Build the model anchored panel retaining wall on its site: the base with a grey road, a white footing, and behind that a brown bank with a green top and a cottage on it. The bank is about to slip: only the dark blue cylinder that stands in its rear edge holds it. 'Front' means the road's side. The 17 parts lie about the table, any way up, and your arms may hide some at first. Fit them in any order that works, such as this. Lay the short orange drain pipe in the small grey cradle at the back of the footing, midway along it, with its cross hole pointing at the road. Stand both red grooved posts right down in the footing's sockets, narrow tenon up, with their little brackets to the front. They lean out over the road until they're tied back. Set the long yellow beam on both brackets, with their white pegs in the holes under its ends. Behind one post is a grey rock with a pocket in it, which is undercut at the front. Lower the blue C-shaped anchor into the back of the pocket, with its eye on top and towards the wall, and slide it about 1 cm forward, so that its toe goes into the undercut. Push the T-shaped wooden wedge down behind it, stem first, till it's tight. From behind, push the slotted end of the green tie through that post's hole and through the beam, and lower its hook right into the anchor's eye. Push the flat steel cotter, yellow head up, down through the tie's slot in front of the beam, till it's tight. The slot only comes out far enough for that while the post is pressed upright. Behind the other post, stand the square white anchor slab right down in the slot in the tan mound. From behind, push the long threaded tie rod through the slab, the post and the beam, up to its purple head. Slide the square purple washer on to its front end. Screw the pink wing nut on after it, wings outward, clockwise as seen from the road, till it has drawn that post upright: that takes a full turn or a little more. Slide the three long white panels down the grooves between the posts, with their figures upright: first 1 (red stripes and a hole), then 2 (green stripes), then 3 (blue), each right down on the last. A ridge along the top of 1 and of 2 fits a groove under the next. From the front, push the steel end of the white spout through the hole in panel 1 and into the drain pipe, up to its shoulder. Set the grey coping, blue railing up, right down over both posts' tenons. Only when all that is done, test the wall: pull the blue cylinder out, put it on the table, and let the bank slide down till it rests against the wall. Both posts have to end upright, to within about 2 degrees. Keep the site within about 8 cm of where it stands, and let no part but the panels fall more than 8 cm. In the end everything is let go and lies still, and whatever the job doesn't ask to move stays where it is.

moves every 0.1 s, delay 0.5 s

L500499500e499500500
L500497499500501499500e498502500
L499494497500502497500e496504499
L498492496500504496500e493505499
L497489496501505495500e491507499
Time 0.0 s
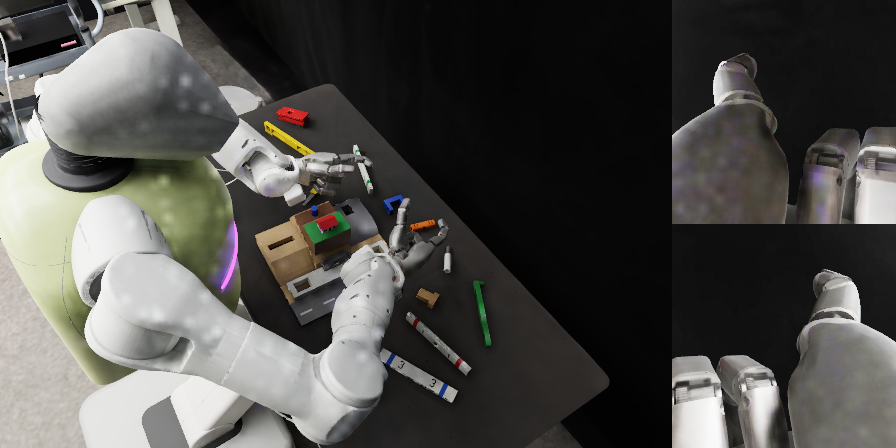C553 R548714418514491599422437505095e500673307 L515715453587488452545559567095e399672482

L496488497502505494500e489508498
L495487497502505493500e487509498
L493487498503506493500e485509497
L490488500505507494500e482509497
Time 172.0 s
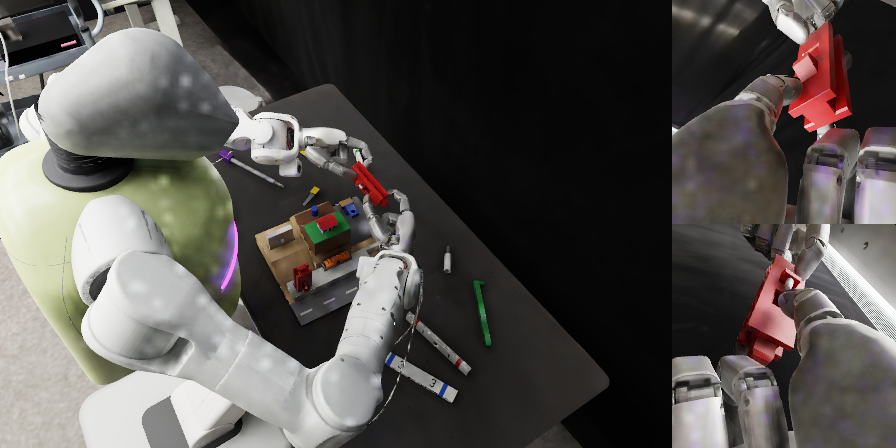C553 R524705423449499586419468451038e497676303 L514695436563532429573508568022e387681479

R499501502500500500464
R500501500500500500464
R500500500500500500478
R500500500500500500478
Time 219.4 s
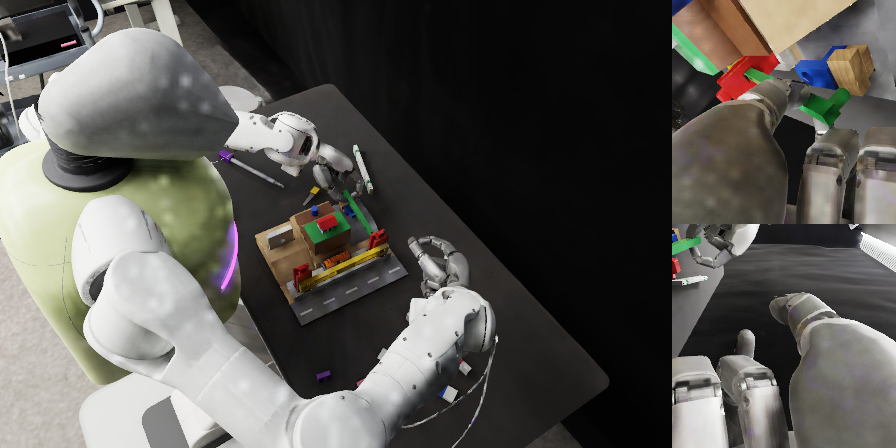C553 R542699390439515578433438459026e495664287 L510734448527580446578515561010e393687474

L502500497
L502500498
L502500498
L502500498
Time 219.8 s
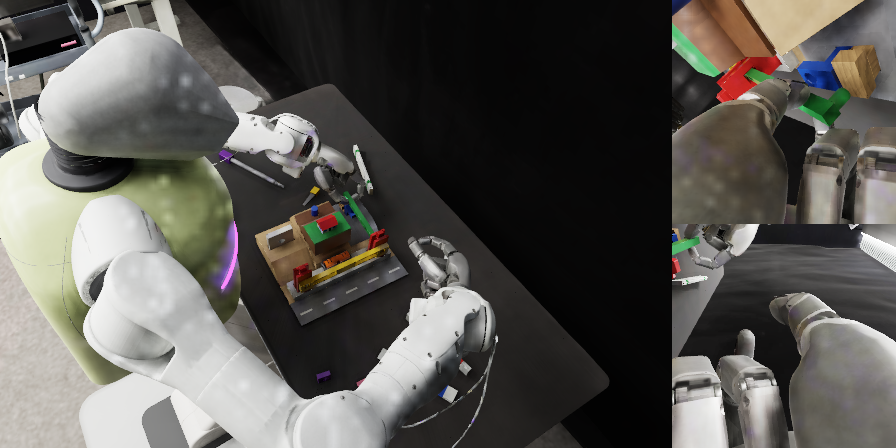C553 R542699390439515578433438459026e495664287 L511734446527580446578515561010e394687473

L502500497
L501500498
L501500498
L502501497
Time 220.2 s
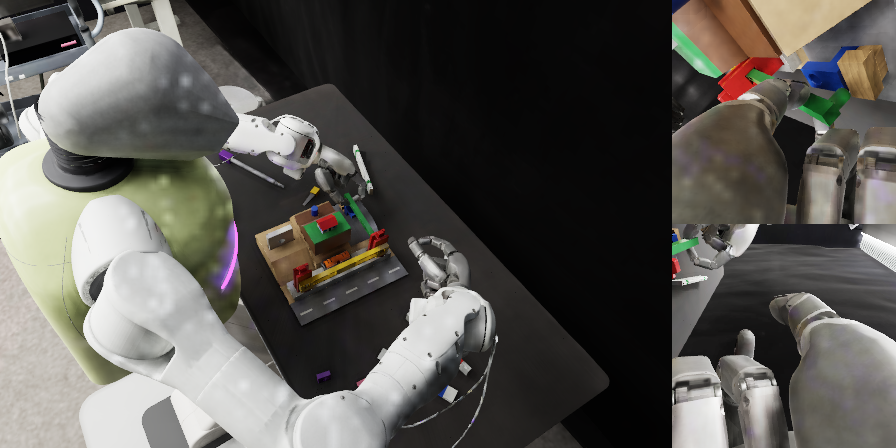C553 R542699390439515578433438459026e495664287 L512734445527580446578515561010e395688473

L502501497
L502500498
L502500498
L502500498
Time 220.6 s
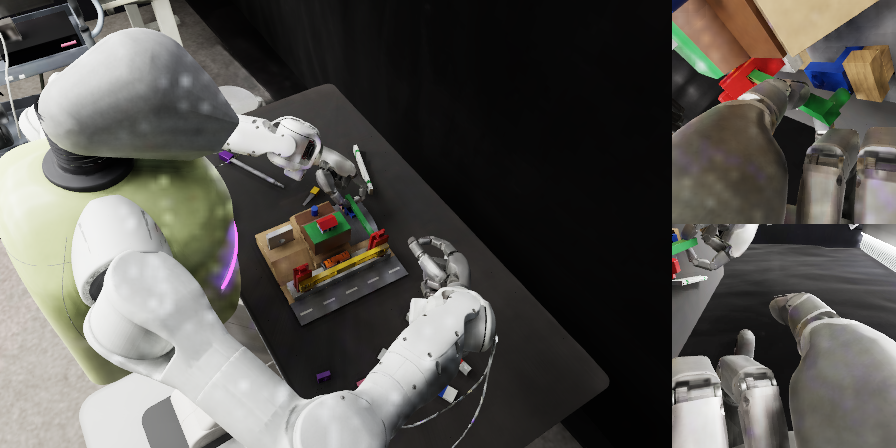C553 R542699390439515578433438459026e495664287 L512734444527580446578515561010e395688472

L502500497
L502500497
L501500498
L501501498
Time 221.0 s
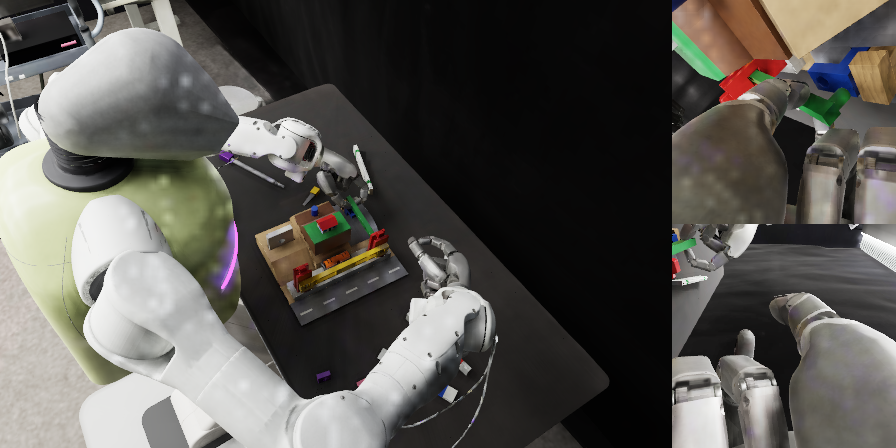C553 R542699390439515578433438459026e495664287 L513735443527580446578515561010e396689472

L502501498
L502500497
L502500497
L502500498
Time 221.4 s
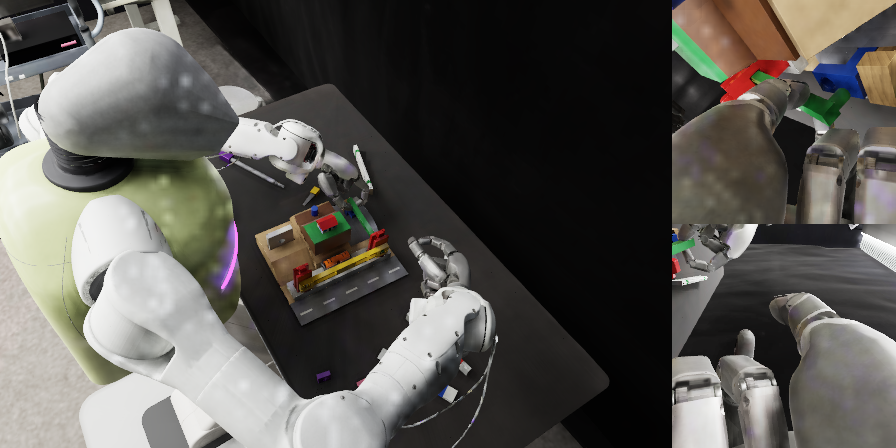C553 R542699390439515578433438459026e495664287 L513735442527580446578515561010e397689471

L502500498
L502500497
L502500497
L502501497
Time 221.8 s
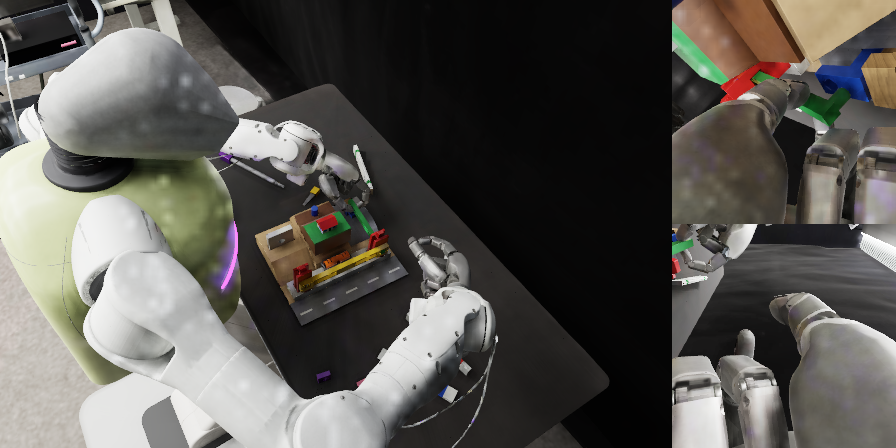C553 R542699390439515578433438459026e495664287 L514735441527580446578515561010e397689471

L502501498
L502500498
L502500498
L502500497
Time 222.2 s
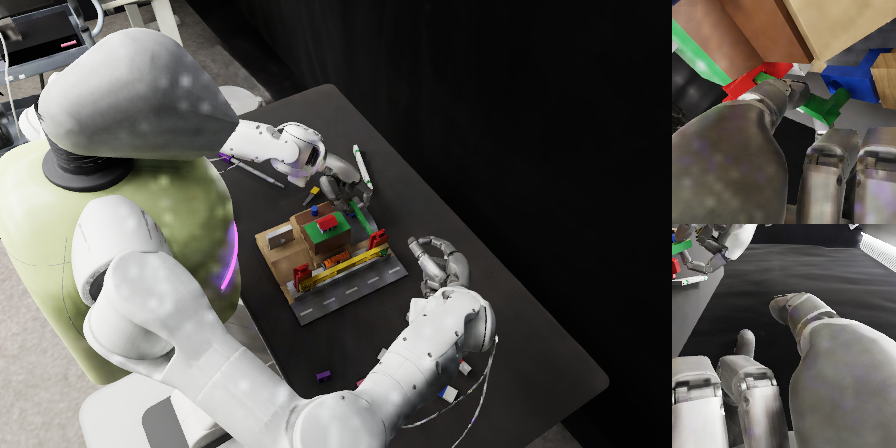C553 R542699390439515578433438459026e495664287 L515735440527580446578515561010e398690470

L502500497
L501500498
hold
hold
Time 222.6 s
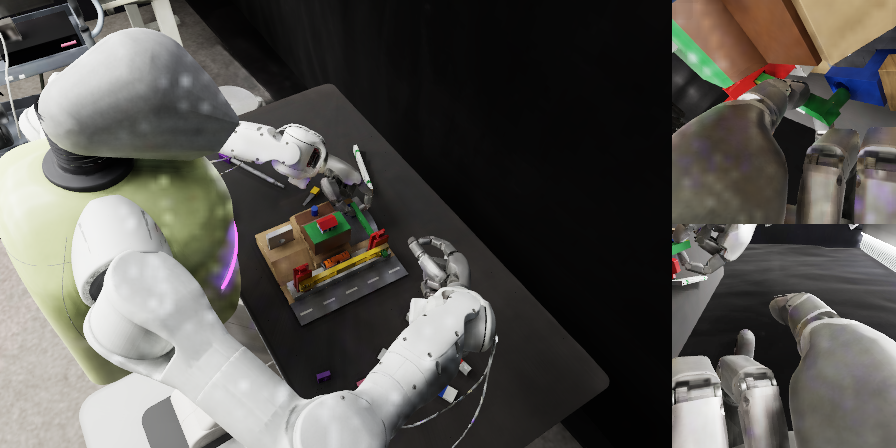C553 R542699390439515578433438459026e495664287 L515735439527580446578515561010e399690470

hold
hold
L500501501499500499492
L500502501497500499492
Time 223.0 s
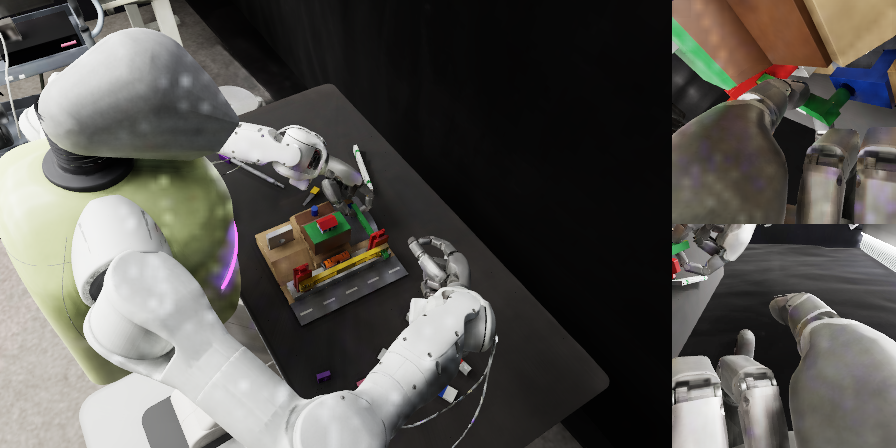C553 R542699390439515578433438459026e495664287 L516735438527580446578515561010e399690469

L500503500497500499492
L500503500497500498492
L500503501497500498492
L500503501497500498492
L500502500
L500502500497500499492
L500503501496500499492
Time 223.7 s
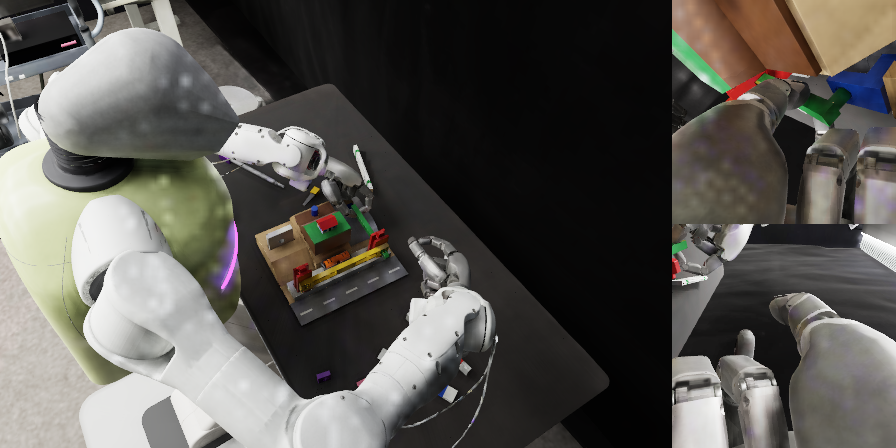C553 R542699390439515578433438459026e495664287 L516736438528577443578515560010e399691469

L500503501
L499503500498500499492
L499503500497500498492
L499502500
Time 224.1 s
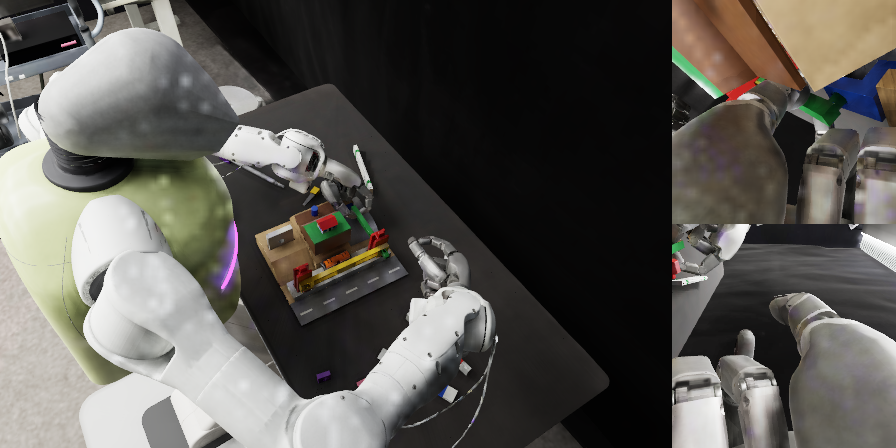C553 R542699390439515578433438459026e495664287 L516737438530575441579516560010e398691469

hold
hold
hold
L500501501500500500514
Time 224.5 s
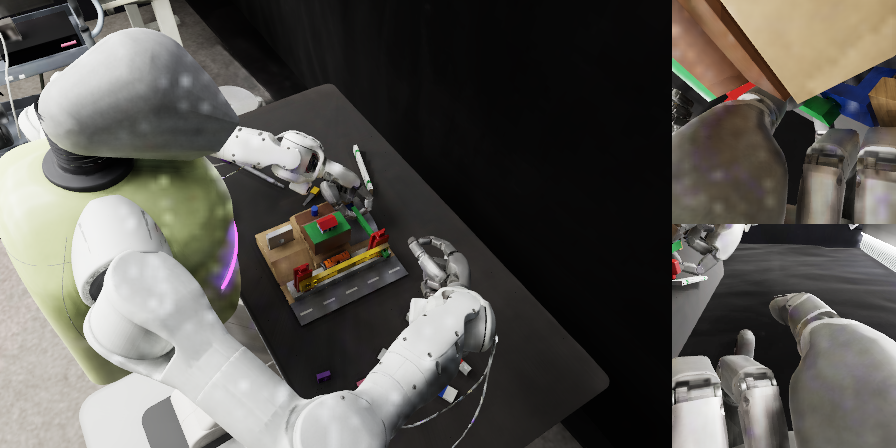C553 R542699390439515578433438459026e495664287 L516738438532571438579517559010e398692468

L500501501500500500508
L500501500500500500505
hold
hold
hold
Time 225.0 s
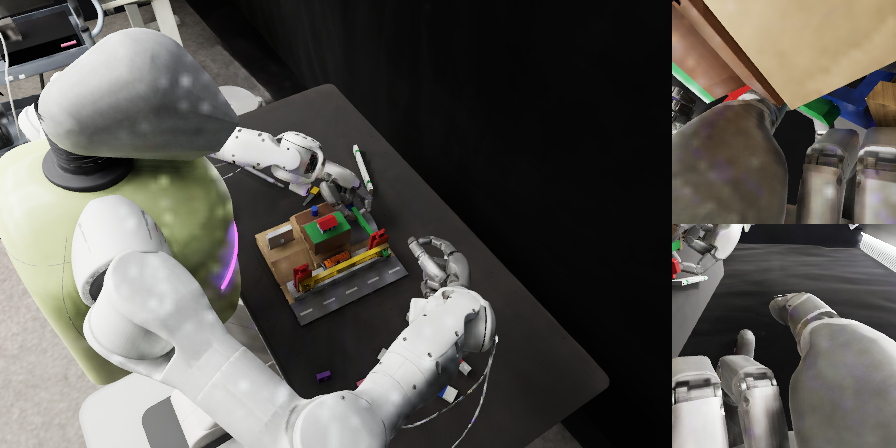C553 R542699390439515578433438459026e495664287 L516738438532570437579517559010e397692468

L499500501500500500510
L498500502500500500510
L497492505500500500506
L497483507
L498481509
L498481509
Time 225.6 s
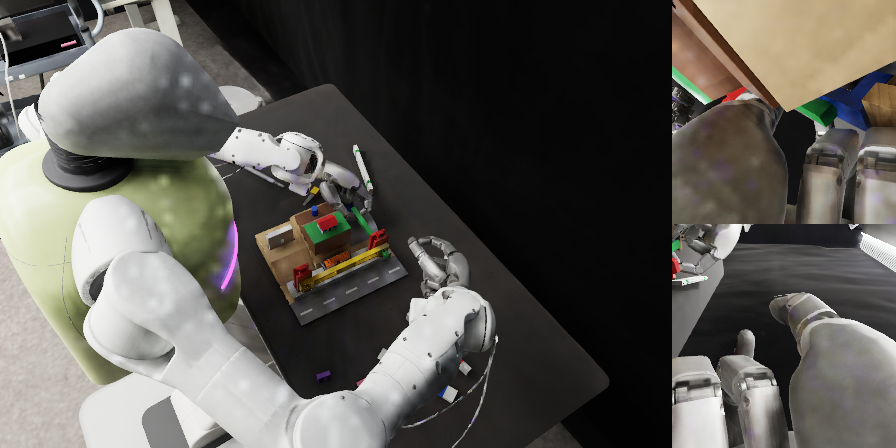C553 R542699390439515578433438459026e495664287 L516739438532570437579517559016e397692468

L491472512500500500511
L485462516500500500511
L490477512501500501506
L497495504
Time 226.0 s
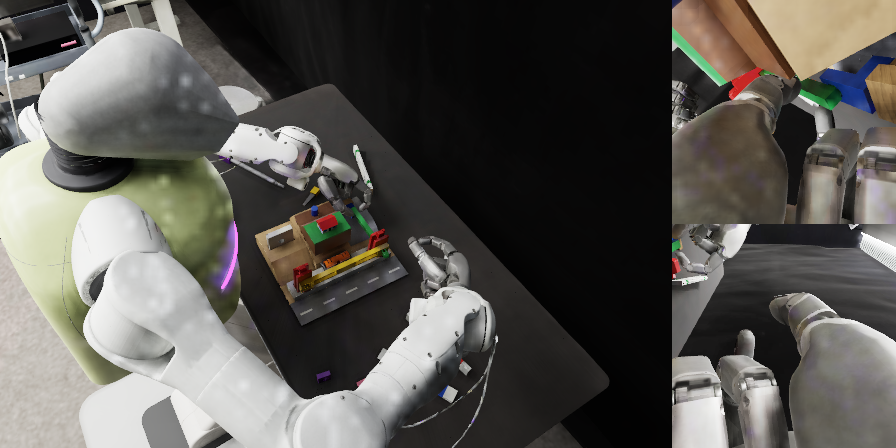C553 R542699390439515578433438459026e495664287 L514735440532570437579517559023e395691470

hold
hold
hold
L500499499499500500500e500500500
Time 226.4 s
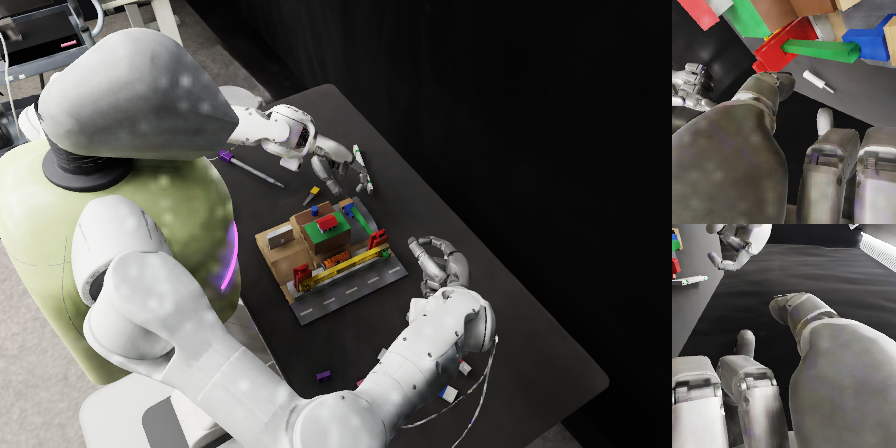C553 R542699390439515578433438459026e495664287 L511723445532570437579517559033e391687474

L500498498497500499500e499500500
L500497496495500499500e499501500
L500496493493500500500e499501499
L500493491491500499500e499501499
L499491489489499499500e498502499
L499490489487499499500e497502499
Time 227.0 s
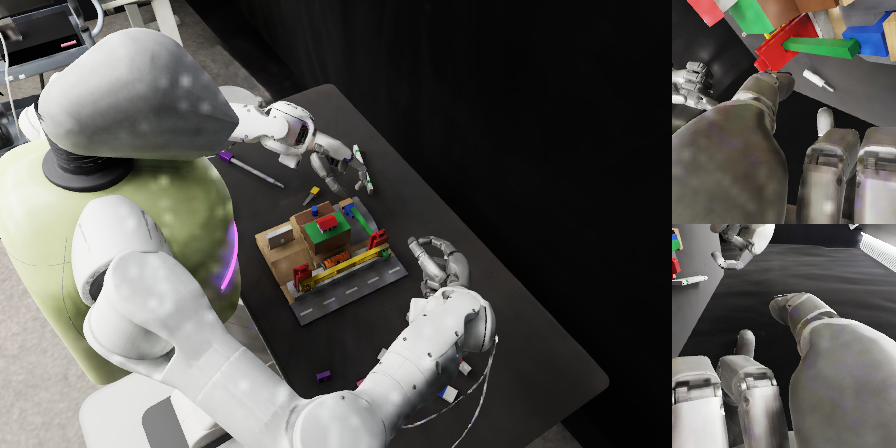C553 R542699390439515578433438459026e495664287 L510722445532570436579517559033e391686475

L500488489485499499500e498502498
L501486489483498498500e497503498
L501484489481497498500e497503498
L500482490480497499500e496503498
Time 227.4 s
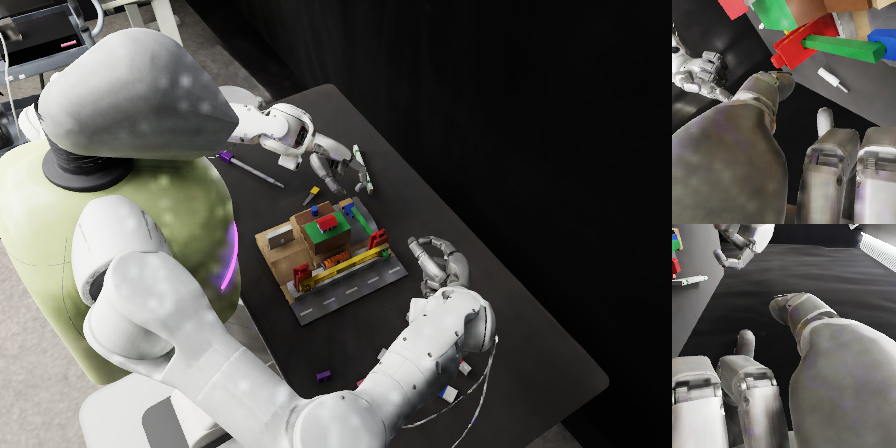C553 R542699390439515578433438459026e495664287 L510720442533562428579524557033e390686475

L501479492479497499500e496503498
L501478495478496498500e496503498
L502478498477495498500e495503497
L502478502476494499500e495504497
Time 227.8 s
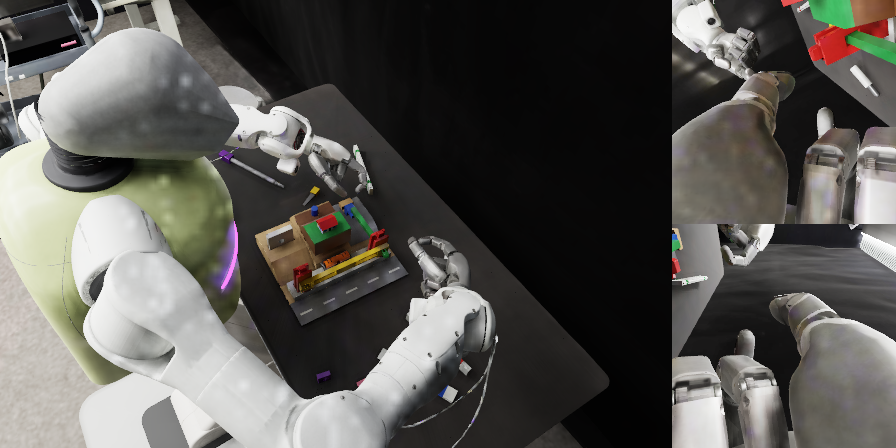C553 R542699390439515578433438459026e495664287 L510714437536542417578535551033e389687474

L502478506475493499500e495504497
L503479509474493499500e495503497
L503481513474492500500e496503497
L503484517474491501500e495504497
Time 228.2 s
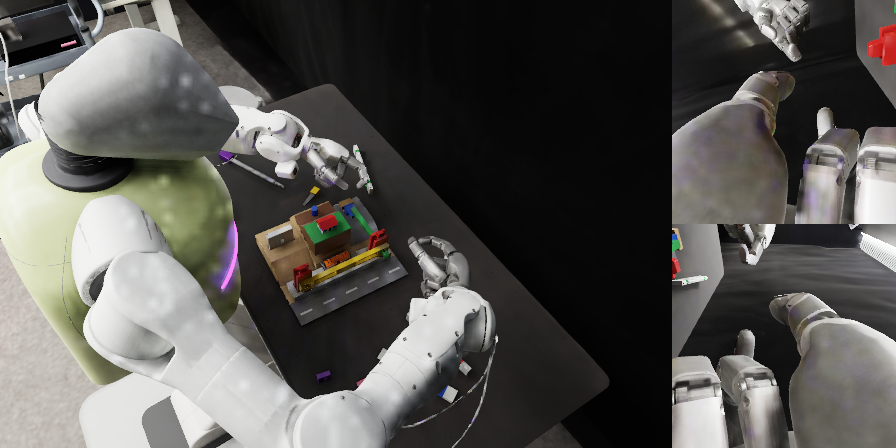C553 R542699390439515578433438459026e495664287 L511705434541513410576549542033e387689473

L502487521473491501500e495504497
L502490524473490502500e495504497
L502494526473490503500e495504497
L501498527474490503500e495503496
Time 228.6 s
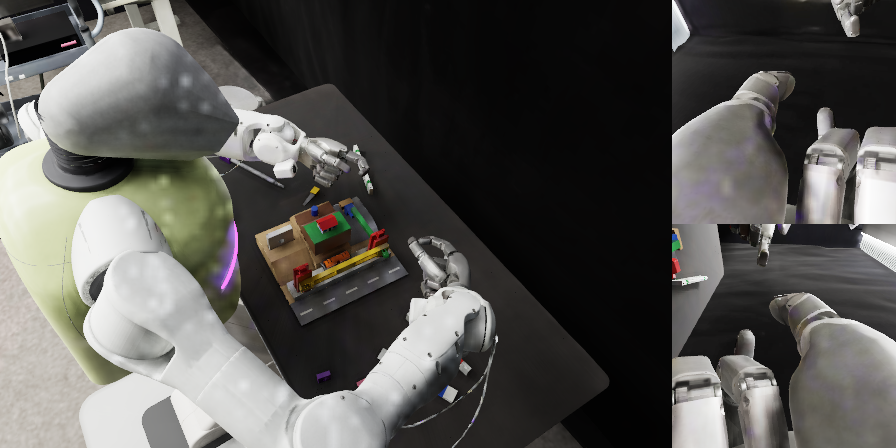C553 R542699390439515578433438459026e495664287 L512696437550478416573562528033e385690472

L501502529474489503500e495503496
L500507529474489504500e495503496
L498512529475490506500e494503497
L497516528475490506500e494503497
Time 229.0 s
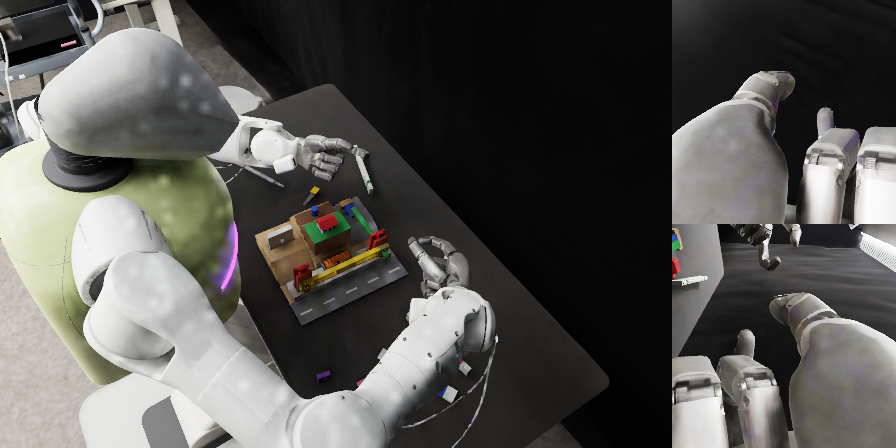C553 R542699390439515578433438459026e495664287 L513691447562450440568572510033e383692470

L496519526475490506500e495503496
L495523523476490507500e495503496
L494525521477491508500e495503497
L493527518478491508500e495502497
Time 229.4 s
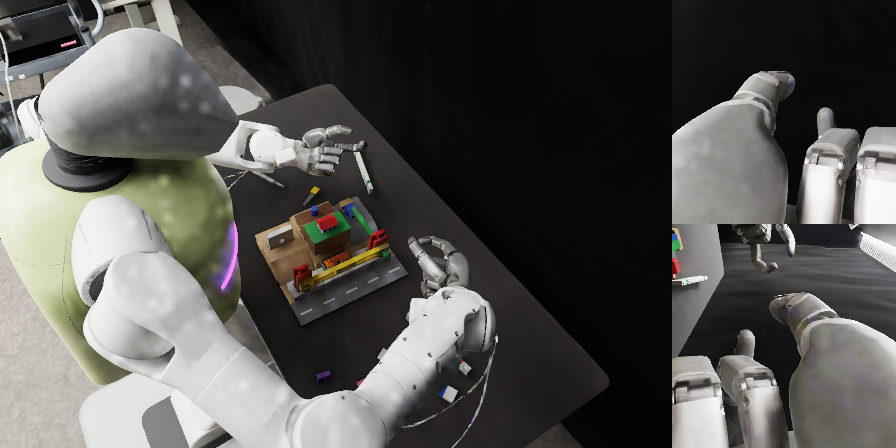C553 R542699390439515578433438459026e495664287 L513693459572436473564576491033e381693469

L492528515479492507500e496502497
L492529512480493507500e496502497
L491529510480493508500e496502497
L491528506481494508500e496502497
